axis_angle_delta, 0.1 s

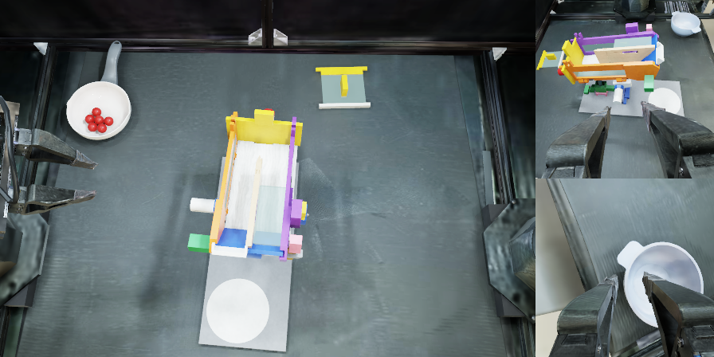R -275 -300 112, 34 50 -80, 92 -34 18, 24. L 29 205 304, 7 -87 -49, -100 -8 0, 29. Camera -173 -23 868, 35 2 -94, 2 -100 -1

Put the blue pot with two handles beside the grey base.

right position: -1.8 -3.0 -1.9; rotation: -0.89 0.10 0.45 7.0; gripper: 2.4
left position: 0.0 0.0 0.0; rotation: 0.94 0.33 -0.12 0.1; gripper: 2.9
